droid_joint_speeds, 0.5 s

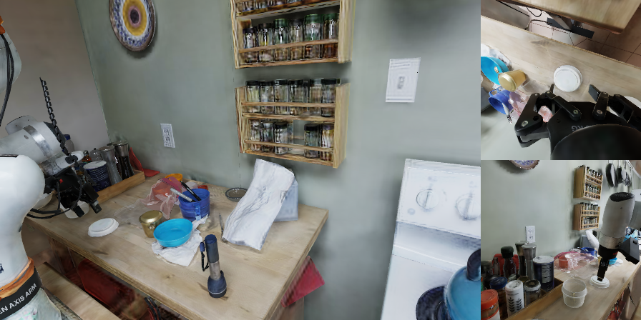R joints 50 0 -4 -156 -40 148 66, 293 242 63, 22 -25 -94, -23 93 -30, 85. Camera -68 -632 508, 77 54 -35, 55 -83 -8

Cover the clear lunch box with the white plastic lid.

[-0.03, -0.04, -0.15, -0.10, 0.55, 0.19, -0.92, 0.00]
